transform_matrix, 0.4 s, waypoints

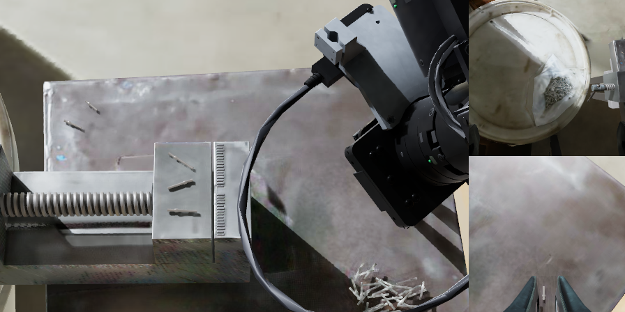R 355 -110 27, 33 27 -91, 66 -75 2, 15. L 273 348 310, 49 -2 -87, -2 -100 1, 98. Camera -2 -1 707, 47 -1 -88, 0 -100 1
right matrix: 0.675 0.661 0.327 0.355 0.604 -0.750 0.269 -0.110 0.423 0.016 -0.906 0.027; gripper: 0.015
left matrix: 0.873 -0.024 0.487 0.273 -0.014 -1.000 -0.024 0.348 0.488 0.014 -0.873 0.310; gripper: 0.098

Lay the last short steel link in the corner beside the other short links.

right matrix: 0.682 0.666 0.302 0.347 0.613 -0.746 0.259 -0.114 0.398 0.009 -0.917 0.011; gripper: 0.016
left matrix: 0.873 -0.024 0.488 0.273 -0.013 -1.000 -0.025 0.347 0.488 0.015 -0.872 0.310
